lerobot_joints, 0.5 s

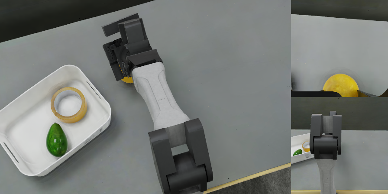R joints -22 115 86 -26 -6 -7, 448 -167 61, 56 -12 -82, -23 -97 -1, 63. Camera 83 68 1040, 26 -21 -94, -62 -78 0
{"j1.pos": -21.8, "j2.pos": 114.7, "j3.pos": 86.1, "j4.pos": -26.5, "j5.pos": -5.5, "j6.pos": -6.8, "grip.pos": 85}

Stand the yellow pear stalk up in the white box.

{"j1.pos": -11.7, "j2.pos": 108.2, "j3.pos": 105.7, "j4.pos": -47.6, "j5.pos": -9.3, "j6.pos": -11.3, "grip.pos": 71}
